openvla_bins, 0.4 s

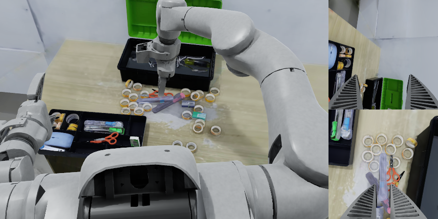R -13 -74 1155, -9 61 79, -2 -79 61, 31. L -325 -35 857, -10 -47 88, -5 -88 -48, 119. Camera 903, 0 -65 -76

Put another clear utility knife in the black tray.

128 128 129 128 128 128 66 128 128 128 128 128 128 253
